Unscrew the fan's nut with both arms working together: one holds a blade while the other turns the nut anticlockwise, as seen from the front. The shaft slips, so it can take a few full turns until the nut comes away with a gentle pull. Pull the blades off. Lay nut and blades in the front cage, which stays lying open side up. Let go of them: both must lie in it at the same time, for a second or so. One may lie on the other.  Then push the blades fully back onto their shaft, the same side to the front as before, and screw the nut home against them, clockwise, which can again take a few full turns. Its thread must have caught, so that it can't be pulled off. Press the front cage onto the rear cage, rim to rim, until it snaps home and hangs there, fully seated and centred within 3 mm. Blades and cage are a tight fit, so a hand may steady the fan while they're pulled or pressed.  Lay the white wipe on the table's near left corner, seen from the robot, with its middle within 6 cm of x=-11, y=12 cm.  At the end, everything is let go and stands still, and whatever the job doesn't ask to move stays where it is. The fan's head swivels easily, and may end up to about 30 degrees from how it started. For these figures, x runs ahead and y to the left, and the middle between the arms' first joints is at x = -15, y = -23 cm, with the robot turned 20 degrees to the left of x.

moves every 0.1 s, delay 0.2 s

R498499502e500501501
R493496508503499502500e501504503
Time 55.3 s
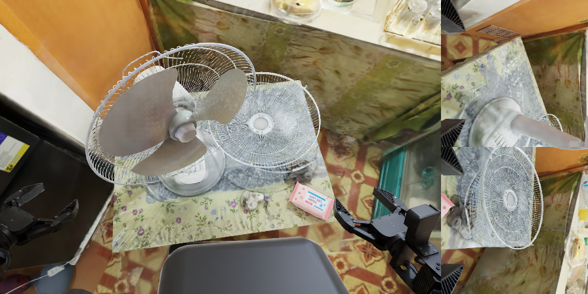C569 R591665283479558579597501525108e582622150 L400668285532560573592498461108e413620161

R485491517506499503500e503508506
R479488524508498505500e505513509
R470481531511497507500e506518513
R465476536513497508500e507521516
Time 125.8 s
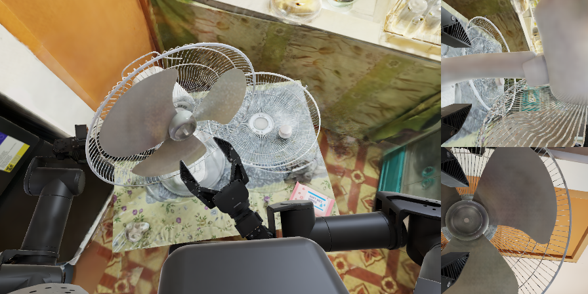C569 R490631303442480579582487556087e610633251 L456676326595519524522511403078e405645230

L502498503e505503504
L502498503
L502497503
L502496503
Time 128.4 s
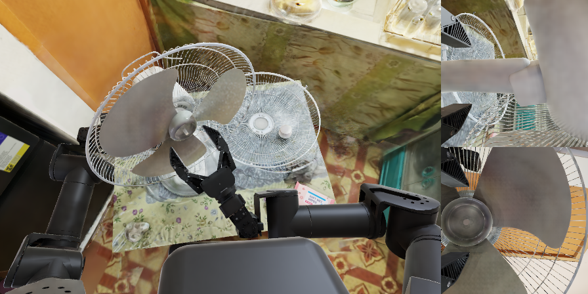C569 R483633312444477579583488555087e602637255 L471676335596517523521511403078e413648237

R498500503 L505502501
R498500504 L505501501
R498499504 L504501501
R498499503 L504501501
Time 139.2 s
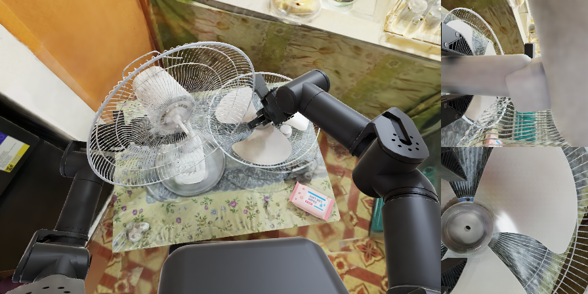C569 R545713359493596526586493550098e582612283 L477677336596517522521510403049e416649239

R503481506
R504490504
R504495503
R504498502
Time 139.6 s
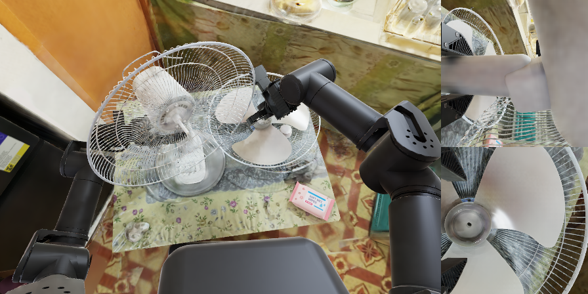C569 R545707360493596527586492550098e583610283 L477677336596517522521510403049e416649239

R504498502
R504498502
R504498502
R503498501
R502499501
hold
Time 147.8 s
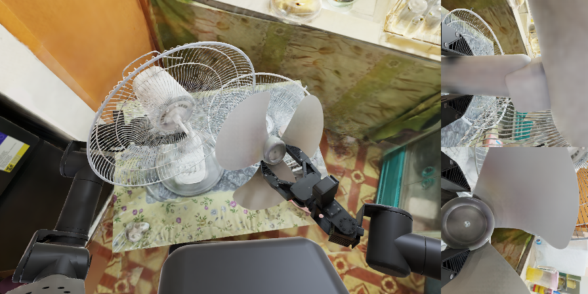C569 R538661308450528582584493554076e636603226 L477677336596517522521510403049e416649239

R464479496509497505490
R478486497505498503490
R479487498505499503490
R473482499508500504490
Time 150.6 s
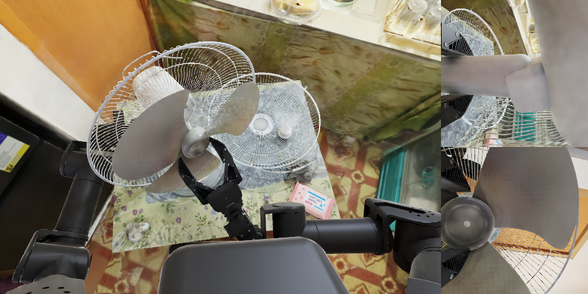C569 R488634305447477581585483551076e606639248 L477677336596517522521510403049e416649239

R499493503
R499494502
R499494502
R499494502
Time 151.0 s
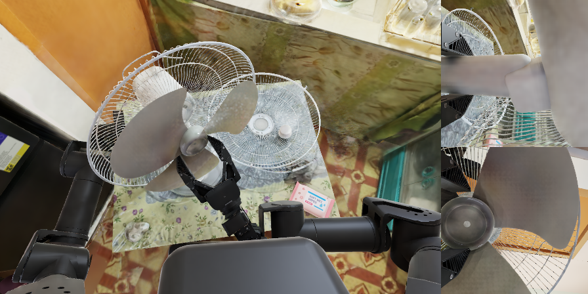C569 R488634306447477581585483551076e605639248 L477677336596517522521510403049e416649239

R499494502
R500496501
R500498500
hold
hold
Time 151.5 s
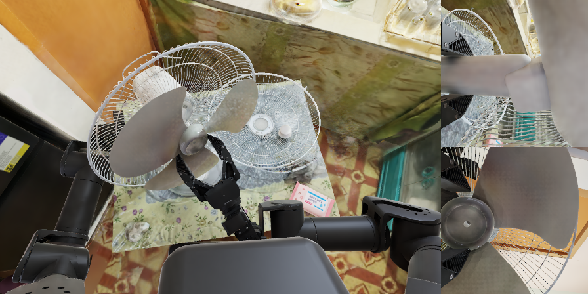C569 R487633306447476581585483550076e605639249 L477677336596517522521510403049e416649239

hold
R500499500
R500498501
R499499503
R497500504
R497501503
R498501502
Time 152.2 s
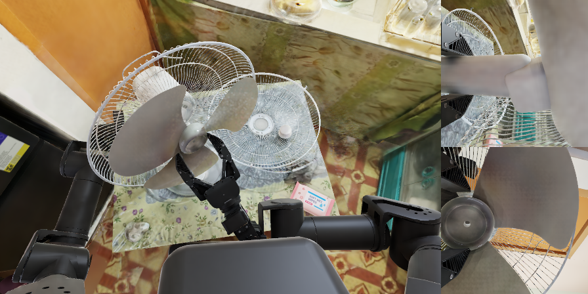C569 R487632307447475581585483550076e605639249 L477677336596517522521510403049e416649239

R499502502
R499501502
R499501502
R498501503
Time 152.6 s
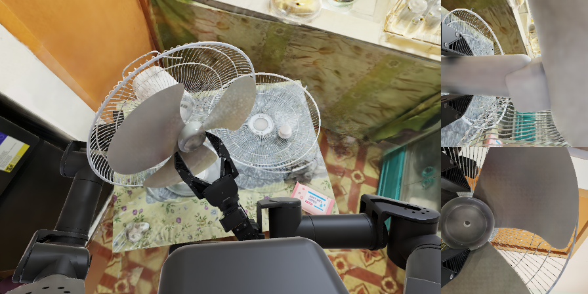C569 R486633308447475581585483550076e604639250 L477677336596517522521510403049e416649239

R497501504
R497501505
R497501505
R498501503
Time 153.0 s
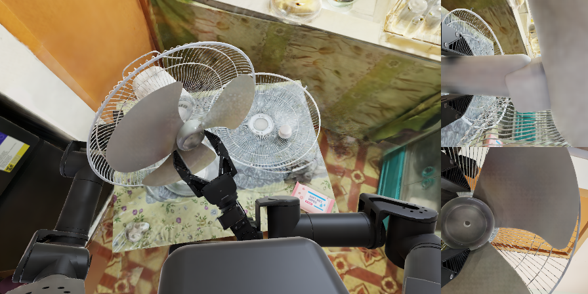C569 R485633309447475581585483550076e603640250 L477677336596517522521510403049e416649239

R498500502
R498501503
R498501503
R499501502
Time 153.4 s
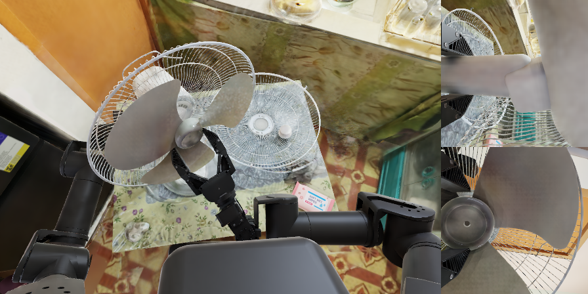C569 R484633310447475581585483550076e602640251 L477677336596517522521510403049e416649239

R499501502
R499501502
R499500502
R499500502
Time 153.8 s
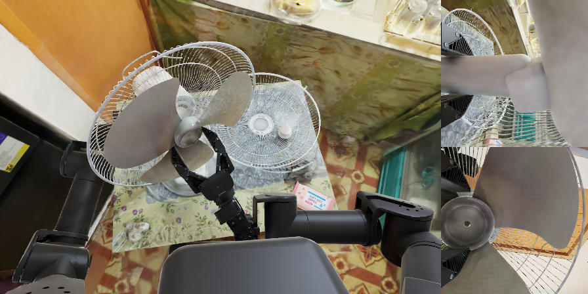C569 R484633311447475581585483550076e601640251 L477677336596517522521510403049e416649239

R499501502
R499501502
R499501502
R500500500
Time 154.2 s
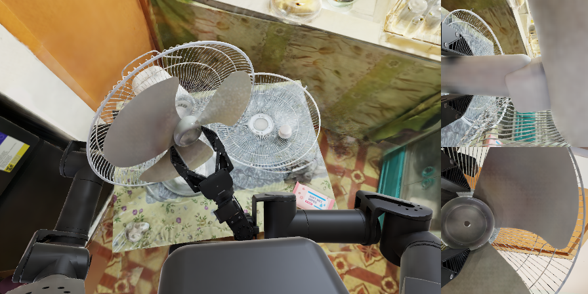C569 R484633312447475581585483550076e601640251 L477677336596517523521510403049e416649239

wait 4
R502501499
R504501497
R505502496
R503502497
R501502499
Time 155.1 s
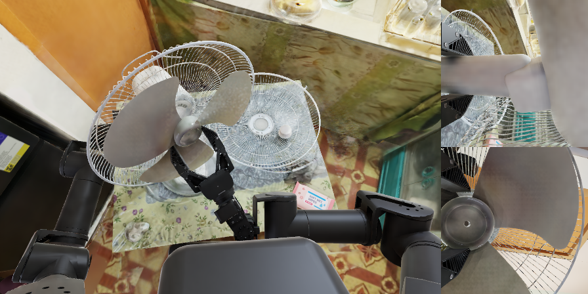C569 R484633311447475581585483550076e602640251 L477677336596517523521510403049e416649239

R501502501
R500503501
R500502501
R499501501
R498501501
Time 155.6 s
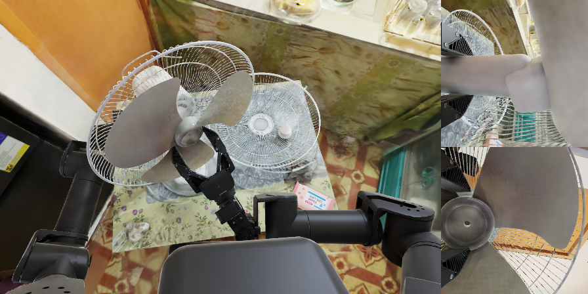C569 R484634311447475581585483550076e602640251 L477677336596517523521510403049e416649239

R498501502
R499500502
R499499501
R498500502
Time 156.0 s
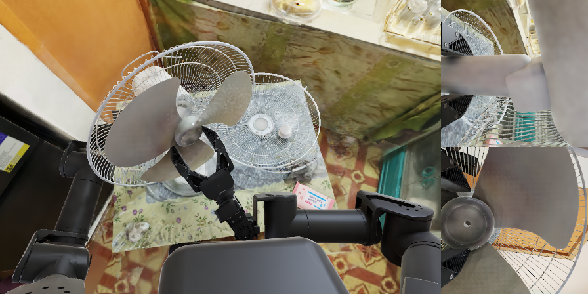C569 R484634312447476581585483550076e601640251 L477677336596517523521510403049e416649239

R500500500
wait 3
R500499498
R501498496
R501498495
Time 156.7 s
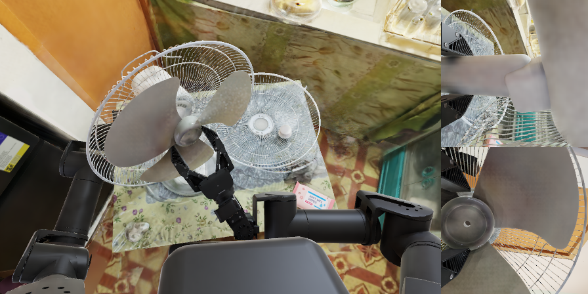C569 R484633311447475581585483550076e601640251 L477677336596517523521510403049e416649239

R501500496
R500500500
R500500500
hold
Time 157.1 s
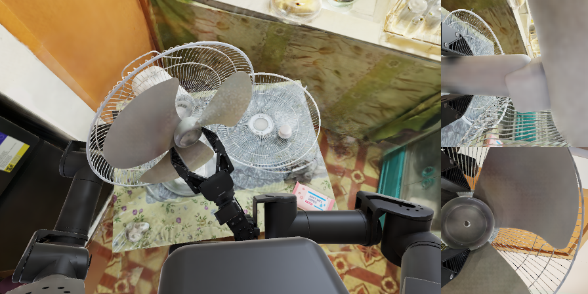C569 R484633311447475581585483550076e602640251 L477677336596517522521510403049e416649239

hold
R501501499
R502502498
R502502498
R501502500
R500502501
R499502501
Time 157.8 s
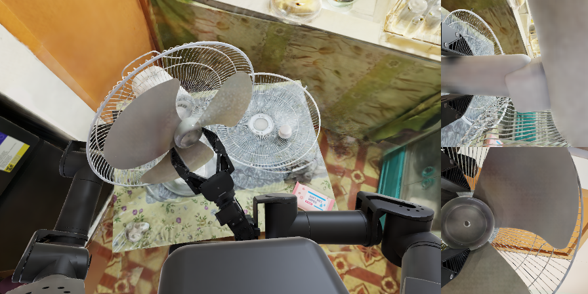C569 R484633310447475581585483550076e602640251 L477677336596517522521510403049e416649239

R499502501
R498501501
R498500501
R497500502
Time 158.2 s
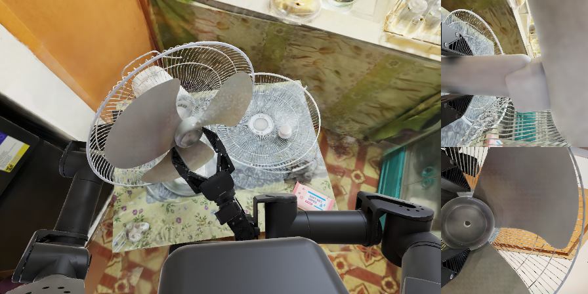C569 R484634311447476581585483550076e602640251 L477677336596517522521510403049e416649239

R497500502
R497499502
R498499501
R497499502
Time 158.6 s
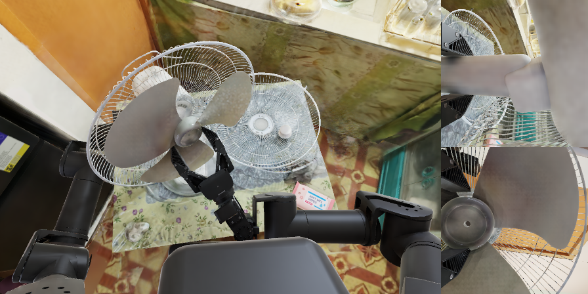C569 R484634311447476581585483550076e601640251 L477677336596517523521510403049e416649239

R496499503
R500500500
R500500500
hold
hold
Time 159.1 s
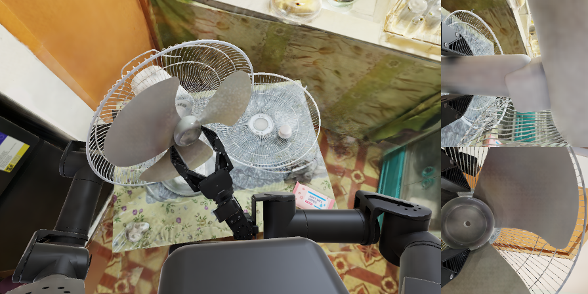C569 R484634312447475581585483550076e601640251 L477677336596517523521510403049e416649239

hold
R500499498
R501498496
R502498495
R502499496
R501500499
R500500500
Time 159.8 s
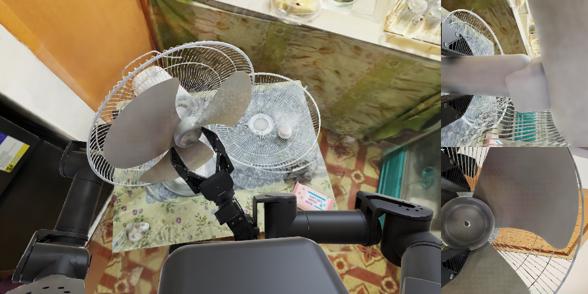C569 R484633311447475581585483550076e601640251 L477677336596517523521510403049e416649239

R499501501
R500500500
R500500500
hold
hold
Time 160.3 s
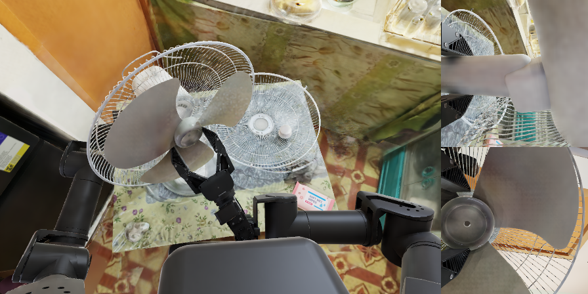C569 R484633311447475581585483550076e602640251 L477677336596517523521510403049e416649239

hold
R501501499
R501502499
R501502499
R500502500
R500503501
R499503501
R498502501
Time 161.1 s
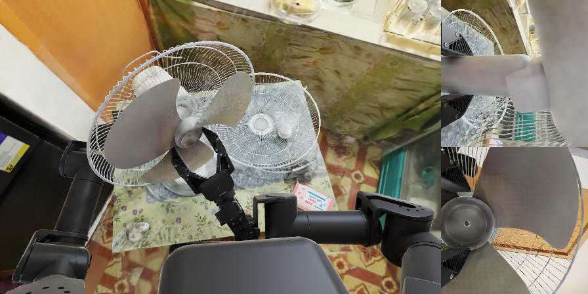C569 R484634311447475581585483550076e602640251 L477677336596517523521510403049e416649239

R498501501
R498500501
R498499501
R497499501
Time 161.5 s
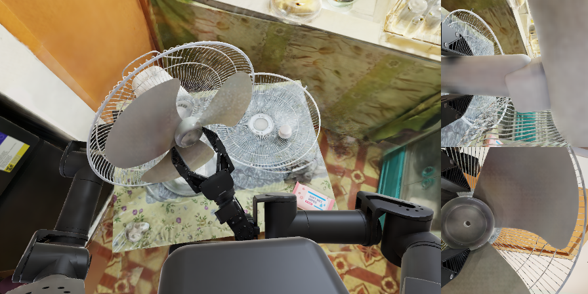C569 R484634311447476581585483550076e601640251 L477677336596517523521510403049e416649239

R497499502
R497499502
R500500500
hold
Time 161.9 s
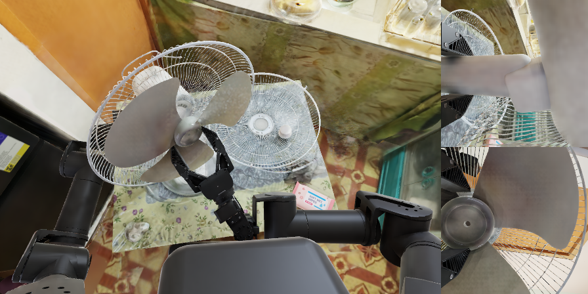C569 R484634312447475581585483550076e601640251 L477677336596517523521510403049e416649239

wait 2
R501499498
R501498496
R502498495
R501500498
hold
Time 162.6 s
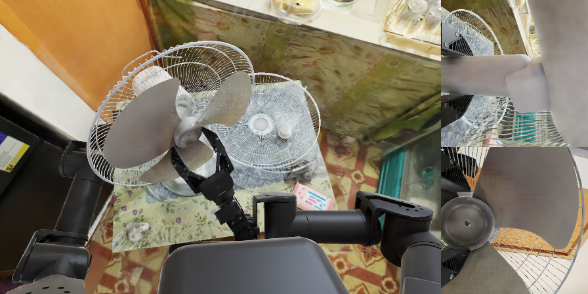C569 R484633310447475581585483550076e602640251 L477677336596517523521510403049e416649239

R499501501
R499501502
R498501502
R498500502
R497499502
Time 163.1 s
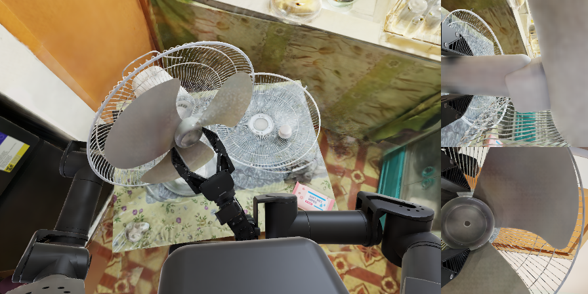C569 R484634311447476581585483550076e602640251 L477677336596517523521510403049e416649239

R497498502
R497498502
R498499502
R498499502
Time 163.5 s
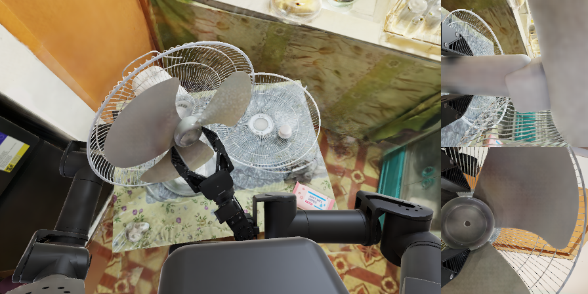C569 R484634312447476581585483550076e601640251 L477677336596517523521510403049e416649239

R497499502
R496499503
R496499503
R497499502
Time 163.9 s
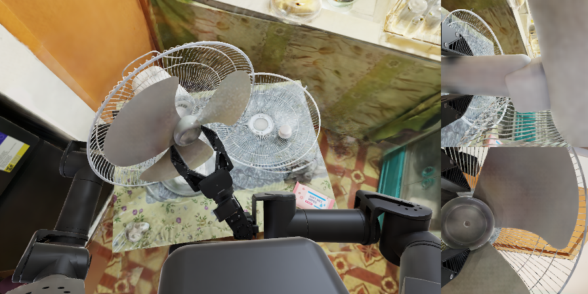C569 R483634313447476581585483550076e601640252 L477677336596517523521510403049e416649239

R498499501
R498499500
R498499500
R499499500
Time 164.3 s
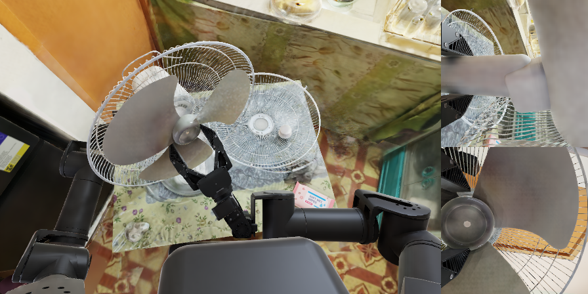C569 R483634313447476581585483550076e600640252 L477677336596517523521510403049e416649239

R499499500
hold
R498499502
R497500504
R497500505
R497500505
R497500505
R497500504
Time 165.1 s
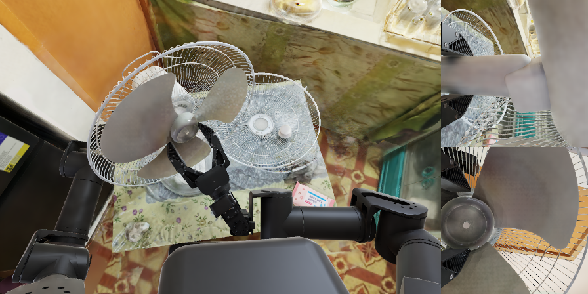C569 R481634315447476581585483550076e599641253 L477677336596517523521510403049e416649239

R496500505
R496501506
R496502506
R497502505 L502502498
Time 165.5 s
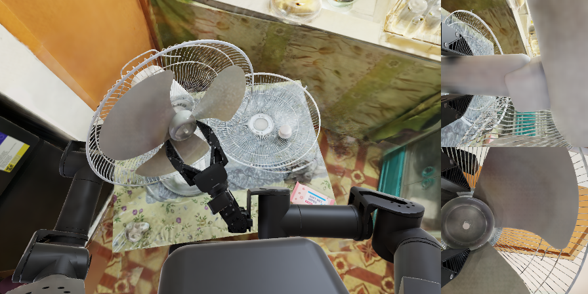C569 R480634316447475581585483550076e597641253 L477677336596517523522510403049e416649239

R497503505 L502502498
R496502505 L502502498
R500500500 L502502498
R500500500500500500490 L502502497
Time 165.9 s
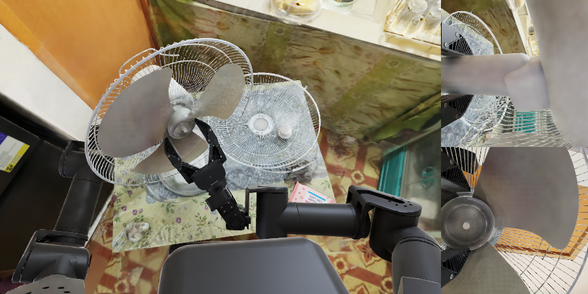C569 R479634317447475581585484550076e597641254 L476677337596517524522510403049e416649239

L503502497
L502502497
L502502497
L502502497
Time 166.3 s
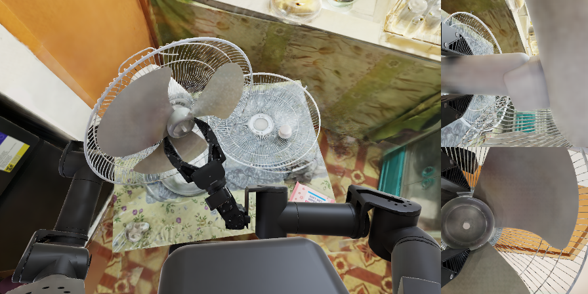C569 R479634317447475581585484550076e596641254 L477677337596517524522510403049e416649239

R500500499 L502504499
R501500498 L501505500
R501500498500500500514 L501505500500500500529
R500500499500500500512 L501505500499500500529
R501500499500500500510 L500507499498500501525
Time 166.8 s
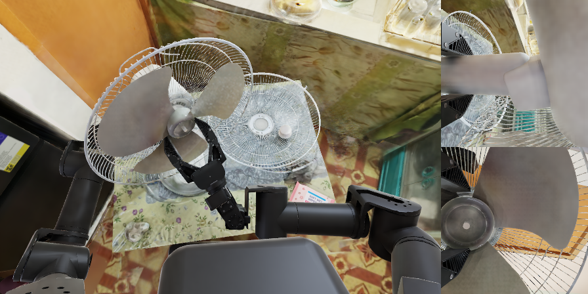C569 R480634317447475581585484550076e596641254 L477676337596516523521512403051e416649239

R501502500 L498509499498499502511
R501502500 L498510499
R501502500 L497511498498500502500
L497508499
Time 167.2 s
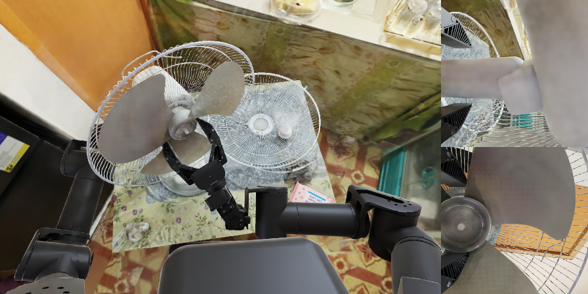C569 R480633317447474581585484550087e596641254 L478676337596515523521512403077e417650240

L499504500
R503501496 L495501499
R505500493 L490499498
R506501492 L486498497
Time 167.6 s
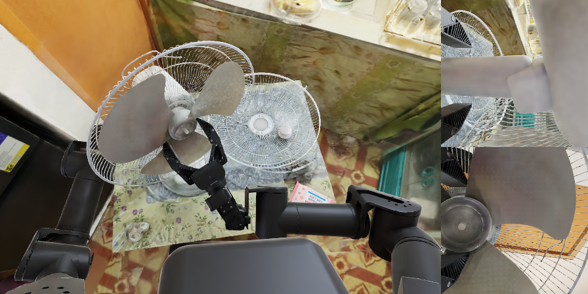C569 R480633316447474581585484550087e597641253 L476678336596517523521511403077e416649239

R508502492499500499500 L486498497
R508502492 L486498497
R508502492499499498500 L485499497
R505503495 L489500497
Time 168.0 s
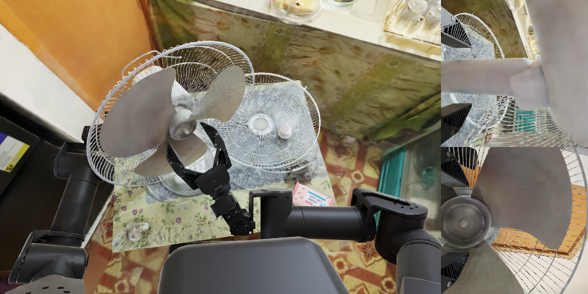C569 R483633313447475581585484550087e600640252 L471676335596517523521511403077e414649238

R507504497499500498500 L490502496500499500500
R509505497498499497500 L489502494500498499500
R511507497497499496500 L486502492
R511506498498499496500 L486502492500498499500
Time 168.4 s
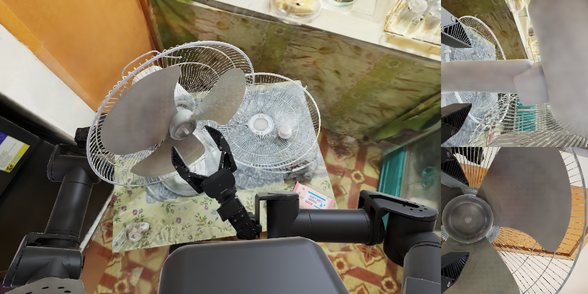C569 R486635311445479581584482552087e605638250 L466677333596516524523511403077e412648236

R511505498498498497500 L486502493
R508505499 L491502494
R508505500498499497500 L492504493501497499500
R509507501497499496500 L492506490501496498500
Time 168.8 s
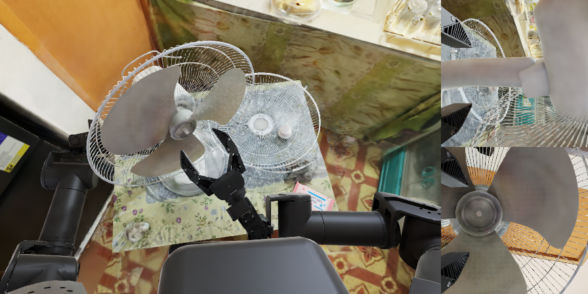C569 R490637311443483580582481554087e610635249 L462677331595515526524511404077e411648233

R512508503498499495500 L492508487501496498500
R512509504498498495500 L493507488501496499500
R512509504497498495500 L493507487501496498500
R512507503497499496500 L493506487501497498500
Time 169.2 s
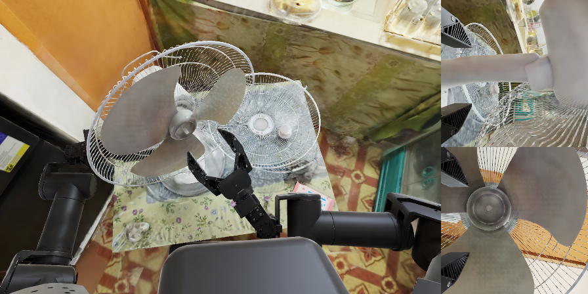C569 R494640312440490579579478557087e614631248 L459679327594513532530512405077e410649227

R508504502498499497500 L495506491
R508505503498499497500 L497505491500497498500
R509506504498499496500 L497506489501495497500
R510507505498499495500 L498508486501495497500
